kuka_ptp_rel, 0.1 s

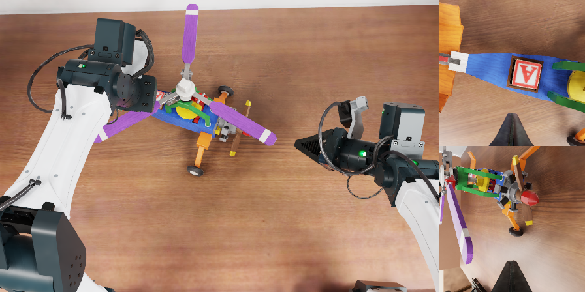R joints -5 75 42 -23 -52 26, 301 -140 173, 42 76 -49, 0 -54 -84, 0. L joints -10 101 86 -51 0 0, 415 176 175, 40 -7 -92, -17 -99 0, 0. Camera 24 20 904, 36 0 -93, -3 -100 -1

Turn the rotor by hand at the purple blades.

L: PTP_REL {A1 -0.60, A2 -2.43, A3 -2.62, A4 0.20, A5 0.08, A6 0.02}
